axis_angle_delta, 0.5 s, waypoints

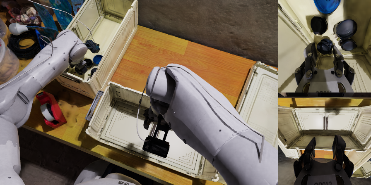R 325 -8 281, -19 -3 -98, -2 100 -2, 55. L 507 437 73, 5 17 -98, -41 -90 -18, 52. Camera 182 6 938, 33 12 -93, 35 -94 0

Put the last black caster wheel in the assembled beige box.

right position: 0.0 0.0 0.0; rotation: 0.99 0.15 0.05 0.1; gripper: 5.6
left position: -0.1 0.2 -2.3; rotation: 0.25 0.86 0.44 1.7; gripper: 6.7
